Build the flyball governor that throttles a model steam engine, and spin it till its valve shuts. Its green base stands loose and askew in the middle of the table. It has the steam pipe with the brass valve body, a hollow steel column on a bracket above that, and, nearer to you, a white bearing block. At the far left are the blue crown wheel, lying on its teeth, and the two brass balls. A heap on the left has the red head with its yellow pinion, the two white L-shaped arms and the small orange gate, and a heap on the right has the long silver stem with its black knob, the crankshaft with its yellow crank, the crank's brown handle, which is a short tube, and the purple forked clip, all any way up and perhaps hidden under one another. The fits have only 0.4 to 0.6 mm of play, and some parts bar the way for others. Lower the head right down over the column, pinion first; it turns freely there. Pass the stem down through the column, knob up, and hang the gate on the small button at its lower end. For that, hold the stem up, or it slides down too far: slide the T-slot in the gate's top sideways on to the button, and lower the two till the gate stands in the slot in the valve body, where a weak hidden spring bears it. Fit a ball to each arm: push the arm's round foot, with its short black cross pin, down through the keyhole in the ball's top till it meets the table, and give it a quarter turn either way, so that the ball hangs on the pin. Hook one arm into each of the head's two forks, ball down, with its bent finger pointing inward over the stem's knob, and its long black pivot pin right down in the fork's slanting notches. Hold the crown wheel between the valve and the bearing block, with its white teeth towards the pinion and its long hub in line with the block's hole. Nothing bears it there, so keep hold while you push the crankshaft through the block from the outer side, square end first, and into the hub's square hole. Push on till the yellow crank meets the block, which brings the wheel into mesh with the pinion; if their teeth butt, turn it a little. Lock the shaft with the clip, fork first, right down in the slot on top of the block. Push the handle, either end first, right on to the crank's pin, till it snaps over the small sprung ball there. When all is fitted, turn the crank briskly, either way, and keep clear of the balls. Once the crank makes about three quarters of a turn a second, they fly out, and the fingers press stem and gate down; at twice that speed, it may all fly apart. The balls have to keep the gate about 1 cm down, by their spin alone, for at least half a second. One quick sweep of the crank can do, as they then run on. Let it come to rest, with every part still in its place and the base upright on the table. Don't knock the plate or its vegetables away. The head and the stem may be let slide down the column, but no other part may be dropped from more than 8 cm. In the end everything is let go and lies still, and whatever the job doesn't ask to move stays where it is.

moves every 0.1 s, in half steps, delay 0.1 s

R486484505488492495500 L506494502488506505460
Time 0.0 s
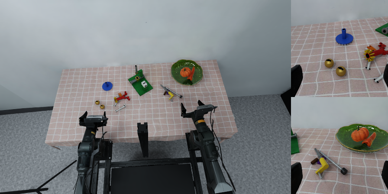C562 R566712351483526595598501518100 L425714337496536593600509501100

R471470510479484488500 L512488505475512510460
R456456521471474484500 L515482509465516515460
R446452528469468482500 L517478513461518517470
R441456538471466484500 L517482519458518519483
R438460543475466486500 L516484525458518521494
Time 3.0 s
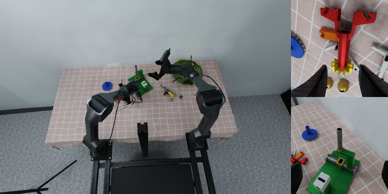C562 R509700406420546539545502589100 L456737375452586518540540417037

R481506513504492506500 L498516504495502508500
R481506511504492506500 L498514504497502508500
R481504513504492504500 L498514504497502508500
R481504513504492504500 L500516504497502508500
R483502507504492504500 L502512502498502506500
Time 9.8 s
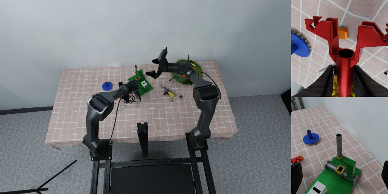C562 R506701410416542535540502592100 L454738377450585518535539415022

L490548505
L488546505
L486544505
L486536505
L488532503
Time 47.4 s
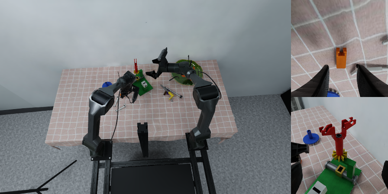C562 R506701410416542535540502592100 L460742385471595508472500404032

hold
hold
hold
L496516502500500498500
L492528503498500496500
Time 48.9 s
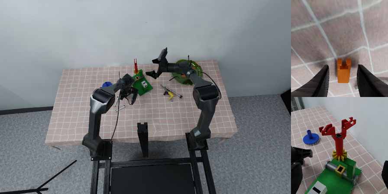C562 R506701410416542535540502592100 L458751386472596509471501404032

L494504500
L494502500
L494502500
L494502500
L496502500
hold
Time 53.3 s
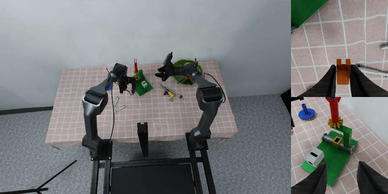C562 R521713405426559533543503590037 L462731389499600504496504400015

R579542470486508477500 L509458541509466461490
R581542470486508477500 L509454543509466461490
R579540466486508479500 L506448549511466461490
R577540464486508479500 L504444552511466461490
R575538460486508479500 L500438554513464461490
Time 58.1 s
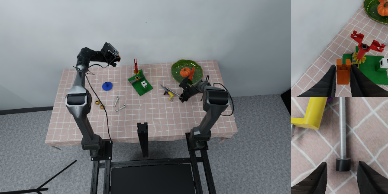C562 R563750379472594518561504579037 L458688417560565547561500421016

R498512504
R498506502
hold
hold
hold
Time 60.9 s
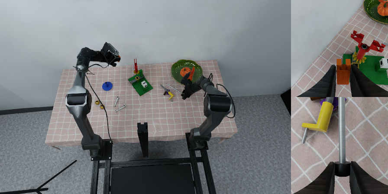C562 R564738379472594517560503580018 L458688417560565547561500421016

R504490504
R502494502
hold
hold
hold
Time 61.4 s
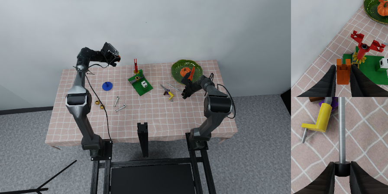C562 R564737379472594518561503580018 L458688417560565547561500421016

hold
R500468498500508502490
R500438496498516504490
R499438490497530510490
R499456486495538512490
R499476484493544515490
R498486480493546517490
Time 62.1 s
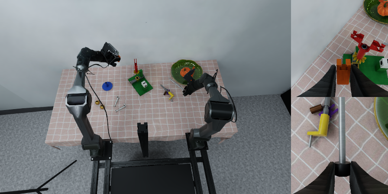C562 R565726378472593523574506567018 L458688417560565547561500421016

R496492480491548517490
R493492481492548519490
R491490489492548519490
R487488493492546521490
R484488499492546523490
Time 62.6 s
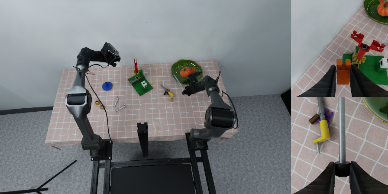C562 R564723375469591528590519539018 L458688417560565547561500421016

R480488502492546523490
R477486506490546525490
R475486510490546525490
R471484514490544525490
R469480518492542525490
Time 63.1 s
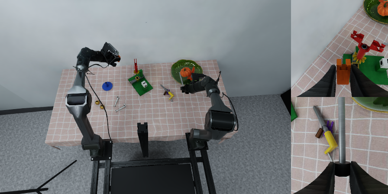C562 R560720376465588531593535506018 L458688417560565547561500421016

R468476522492542527490
R468474524494542528490
R466472525492540527490
R464472527492540527490
R464472527490540529490
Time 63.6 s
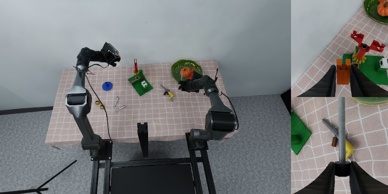C562 R554716379459584535583550478018 L458688417560565547561500421016

R462474527488540529490
R460474527488538531490
R458476527486538531490
R458478525484536531490
R456480525484536531490
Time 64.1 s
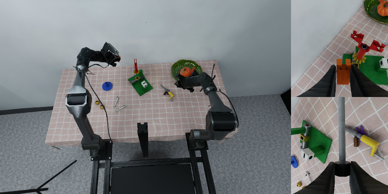C562 R547710383452579539563562452018 L458688417560565547561500421016

R456480525482534531490
R454480527481534533490
R452478528479534533490
R450476528479534533490
R450472528477532532490
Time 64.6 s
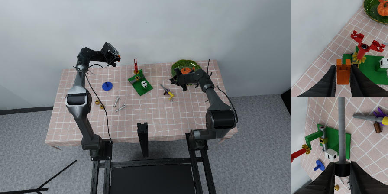C562 R539705386446574540539564434018 L458688417560565547561500421016

R450472530477532534490
R447470532475530534490
R444468530475530534490
R439466531473528534490
R435464531473526536490
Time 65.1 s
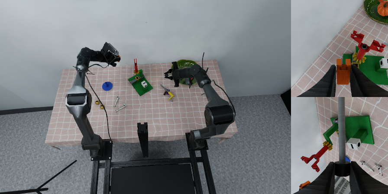C562 R528696392439567542506557418018 L458688417560565547561500421016

R433462535471524536490
R431460533471520536490
R431460533471518534490
R431460533473516534490
R431460535473512532490
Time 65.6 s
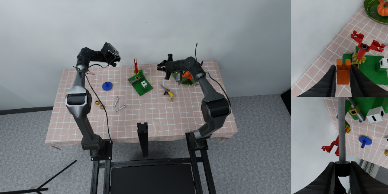C562 R516686400431559542481541411019 L458688417560565547561500421016

R431460535476510530490
R431462537478506528490
R429462537478504526490
R429464539480502525490
R431464537482500525490
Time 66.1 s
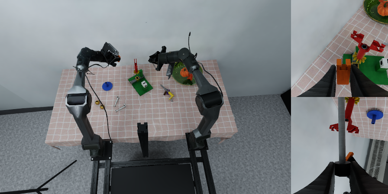C562 R503677408423551539470525408019 L458688417560565547561500421016

R429466537484498523490
R427466535484496523490
R430472529484496523490
R438478521484496521490
R447484514485496517490
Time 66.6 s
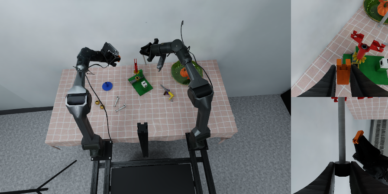C562 R491669416416542534468513406019 L458688417560565547561500421016

R459492509487496513490
R463496505489496511490
R468498504491496509490
R468498504491496507490
R470500502491496507490
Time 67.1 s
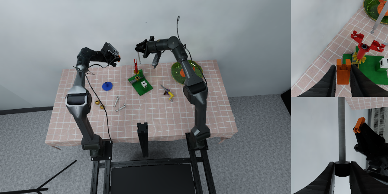C562 R485666418413538531469506405019 L458688417560565547561500421016

R472500500491496507490
R472502502493496508490
R472502502493496508490
R478504500494496506490
R482506497494498504490
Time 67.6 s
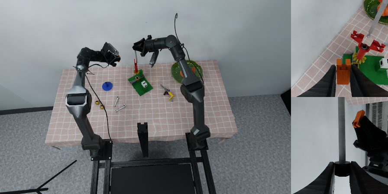C562 R482665419411536529470503405019 L458688417560565547561500421016

R486506497496498504490
R488506497
R488506499
R488506499
R490506499
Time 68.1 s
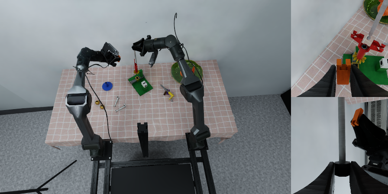C562 R482665419411536528470502404019 L458688417560565547561500421016

R494506502
R498504502
hold
hold
hold
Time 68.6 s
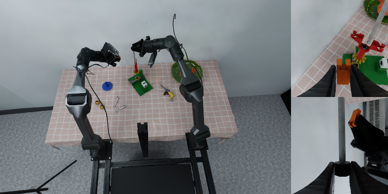C562 R480666418410535527471500404019 L458688417560565547561500421016

hold
hold
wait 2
R502504500500500500508
R504510502
R504514502502500502500
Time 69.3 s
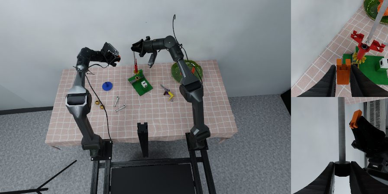C562 R480668419411536527471499404019 L458688417560565547561500421016

R504510500
R506506500
R508500501504502504500
R508494499
R508490501
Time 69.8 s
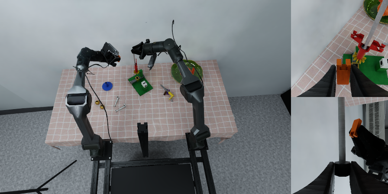C562 R480671419410534527471499404019 L458688417560565547561500421016

R506490500
R506490500
R506492500
R506490498
R506492500
R506492500
R502494500
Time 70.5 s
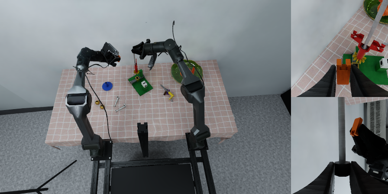C562 R481671419410534528471500404019 L458688417560565547561500421016

R502496498
hold
hold
hold
hold
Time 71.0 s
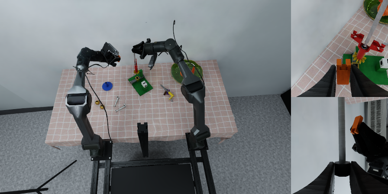C562 R481670419410533528470500405019 L458688417560565547561500421016

hold
R500506502
R502510502
R502510502
R500510502
R500506502
R500504502
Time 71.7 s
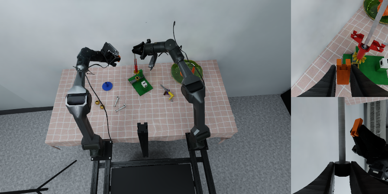C562 R481671419410533527471500404019 L458688417560565547561500421016

R500504502
R500504502
R500508502
R500508502
R498510502
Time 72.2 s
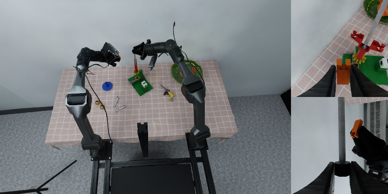C562 R481672419410533527471500404019 L458688417560565547561500421016

R498510502
R498506502
hold
hold
hold
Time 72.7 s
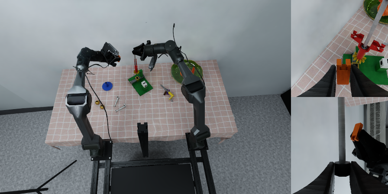C562 R481674419410533527471500404019 L458688417560565547561500421016

R498508500
R496514500
R494520498
R492522495500498498500
R492536497
R494550498
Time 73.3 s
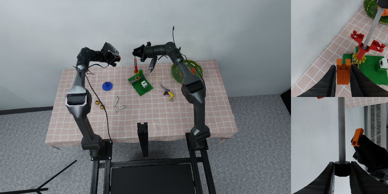C562 R481678419410534528470500404019 L458688417560565547561500421016

R494562500
R494562500
R494542500
R494538500
R494536500
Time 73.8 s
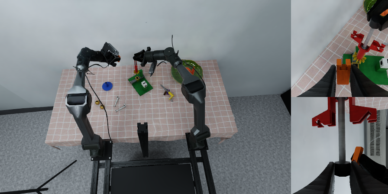C562 R481687419410534528471500404019 L458688417560565547561500421016

R494538500
R494536500
R494532500
R494532500
R492534499
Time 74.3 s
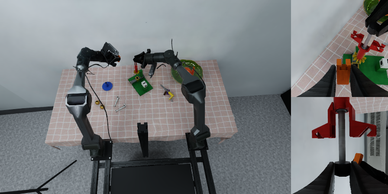C562 R481691419410533528471501404019 L458688417560565547561500421016

R492536499
R494538500
R494530500
R494522500
R494518500
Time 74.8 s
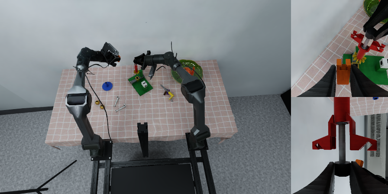C562 R481694419410533528471501404019 L458688417560565547561500421016

R494516500
R494516498
R494516498
R494512500
R496508500
R498506500
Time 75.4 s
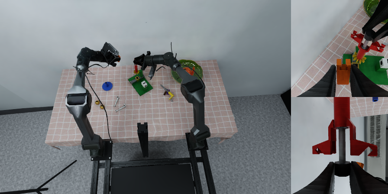C562 R481696419410533528471500404019 L458688417560565547561500421016

R498504500
R500504500
R498504500
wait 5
L481520511498488506490
L464540523495478512490
L447556532493468515490
L439564535493466517490
L435566535494466520490
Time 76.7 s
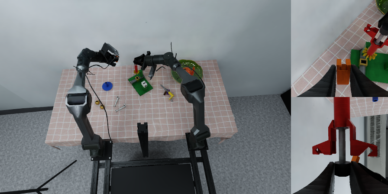C562 R481696419410533528471500404019 L452692420552568551569502428016

L433566535496466520490
L429562533498466520490
L427560533500466520490
L425556532502466522490
L425552532506466523490
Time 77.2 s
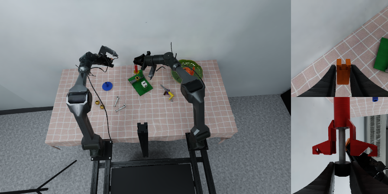C562 R481696419410533528471500404019 L438705427528575560584512447016

L423548534510466525490
L423544534514468525490
L427540539520470526490
L429536541526474526490
L444528546534482525490
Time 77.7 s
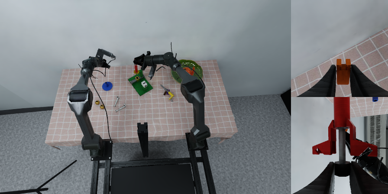C562 R481696419410533528471500404019 L423714434501571570590530469016

L460520549540490523490
L496514546545504517490
L525510540545516510490
L558508527540528501490
L579510514535538493490
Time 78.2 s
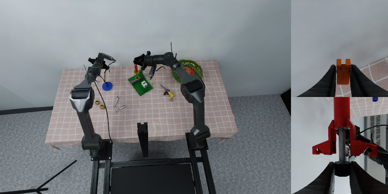C562 R481696419410533528471500404019 L420719442494550587586546479016

L592512499527542486490
L597516489521542484490
L596518479513542481490
L594520471510542481490
L593520463504540480490
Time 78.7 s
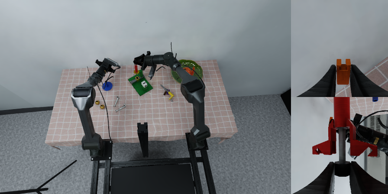C562 R481696419410533528471500404019 L437722441522537590584541463016

L592522457502540480490
L588522453498538478490
L586524446496538478490
L583524442492538477490
L581524438490538477490
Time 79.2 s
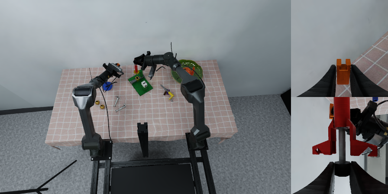C562 R481696419410533528471500404019 L452727433547533582578528444016

L579524434488538477490
L577522432488538477490
L578522430486538477490
L574522429484536477490
L554516446487526483490
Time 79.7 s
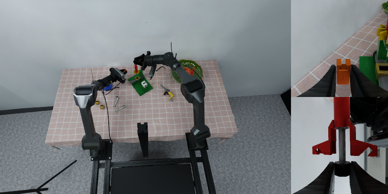C562 R481696419410533528471500404019 L465730422569530566566512426016

L552514454489522487490
L549514462489520487490
L549514462489520487490
L541512467491516489490
L533506483494512494490
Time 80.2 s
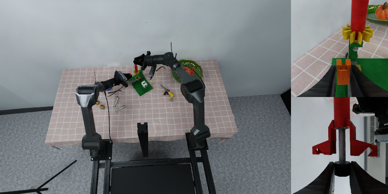C562 R481696419410533528471500404019 L473733416577529557559502419016

L531504492498508496490
L528504498498506496490
L526504500
L524502504
L522502506
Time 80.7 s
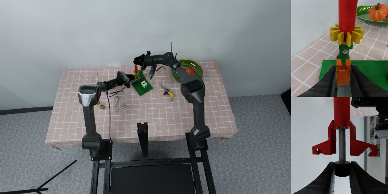C562 R481696419410533528471500404019 L478735416580528553556500417016

L520502506
L514504503
L508504501
L504502498
hold
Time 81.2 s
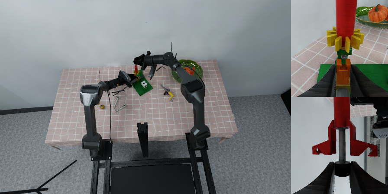C562 R481696419410533528471500404019 L480735416580528553555499417016

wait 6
L502500502
L504500504
L506498506
L506498506
L506500504
L506500504
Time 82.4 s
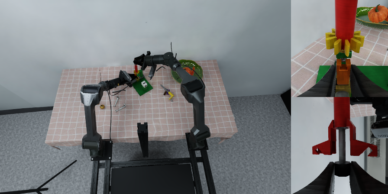C562 R481696419410533528471500404019 L481735417580528553555499417016

L506500504
L506500506
L506500506
L506500506
L504500504
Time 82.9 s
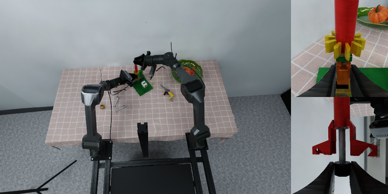C562 R481696419410533528471500404019 L482735418580528553555499417016

hold
hold
hold
R500502500500500500514 L500500502502500500509
R500502500500500500514
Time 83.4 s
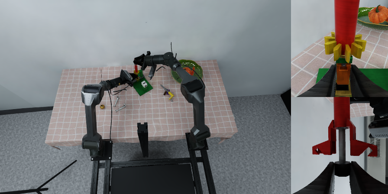C562 R481697419410534527471500404024 L483735418580528553555499417016

R502498500500500500508
R506486500
R504488498
R504488498
R502488498
R502490496
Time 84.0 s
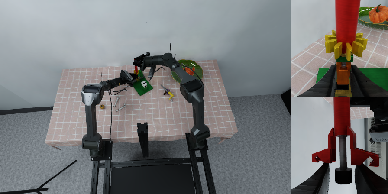C562 R480698419410534528470500404032 L483735418580528553555499417016

R502490498 L500504500
R500492498 L502510500
R500494498 L502514500
R500496498 L500518498
L500516498
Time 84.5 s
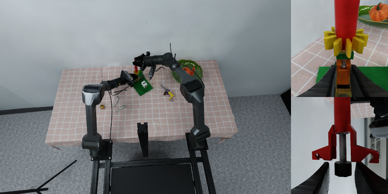C562 R481697419410534528471501404032 L483737418580528553556500417016

L500512498
L500510498
L500510498
L500512498
L500514498
